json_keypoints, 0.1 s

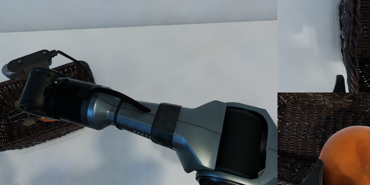R 254 217 144, 39 33 -86, 48 -87 -12, 82. L 200 398 137, 30 -21 -93, 29 -91 30, 60. Camera 3 4 611, 51 3 -86, -1 -100 -4
{"right": {"points": [207.2, 176.8, 247.3, 229.0, 261.0, 150.0, 278.2, 172.3, 138.0]}, "left": {"points": [164.5, 422.5, 249.2, 212.1, 361.3, 149.3, 188.7, 433.8, 125.6]}}

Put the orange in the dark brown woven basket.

{"right": {"points": [210.5, 184.6, 253.2, 243.6, 258.9, 157.4, 278.9, 193.6, 148.1]}, "left": {"points": [169.5, 431.7, 254.8, 223.5, 373.4, 156.3, 196.4, 444.7, 131.9]}}
